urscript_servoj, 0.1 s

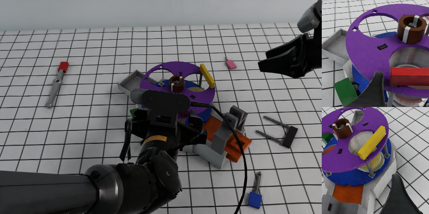R joints -6 108 -80 65 59 -89, 454 -162 189, 37 76 -53, 82 -53 -20, 43. L joints -55 103 -50 -73 -41 47, 372 34 132, 90 -17 -41, -19 -98 -2, 73. Camera 17 48 581, 64 1 -77, -1 -100 -2
servoj([-0.1054, 1.8857, -1.3967, 1.1311, 1.0353, -1.5486]) # right
rq_move(146) # right
servoj([-0.9543, 1.7933, -0.8718, -1.2768, -0.7152, 0.8283]) # left
rq_move(69) # left

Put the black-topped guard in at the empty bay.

rq_move(147) # right
servoj([-0.9597, 1.7780, -0.8670, -1.2817, -0.7201, 0.8307]) # left
rq_move(67) # left
